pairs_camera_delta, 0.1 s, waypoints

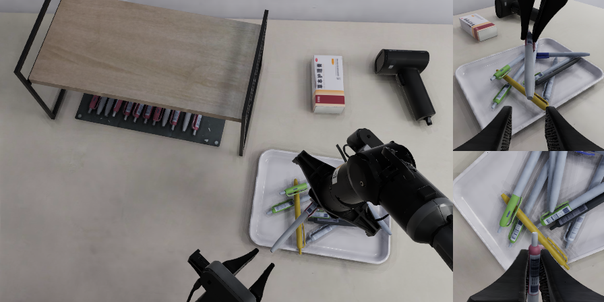R 157 79 778, -15 23 96, 70 71 -6, 9. L 52 180 743, 65 -49 58, 72 65 -25, 27. Camera 877, 0 -37 -93

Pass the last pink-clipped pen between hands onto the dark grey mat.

R: position x=-1 y=-2 z=-1 rotation rx=-0.3 ry=-0.3 rz=+0.7 grip=-9 | L: position x=+35 y=-30 z=+10 rotation rx=-1.1 ry=-1.1 rz=-0.7 grip=+1
